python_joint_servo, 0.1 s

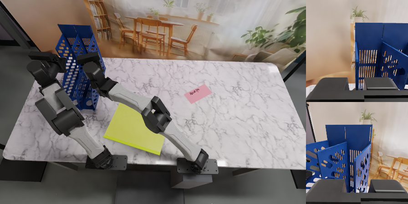R joints 58 147 136 9 37 0, 454 320 226, 93 36 -2, 36 -93 1, 8. L joints 42 105 68 35 45 0, 462 476 225, 100 -5 -2, -5 -100 2, 3. Camera -150 -1 894, 49 1 -87, 4 -100 1
right.servo_j([1.016, 2.564, 2.368, 0.166, 0.653, 0.007])
right.gripper.move(0.008)
left.servo_j([0.729, 1.834, 1.183, 0.619, 0.778, 0.002])
left.gripper.move(0.003)

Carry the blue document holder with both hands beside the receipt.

right.servo_j([0.993, 2.443, 2.148, 0.263, 0.697, 0.009])
right.gripper.move(0.000)
left.servo_j([0.653, 1.767, 1.104, 0.629, 0.692, 0.000])
left.gripper.move(0.000)
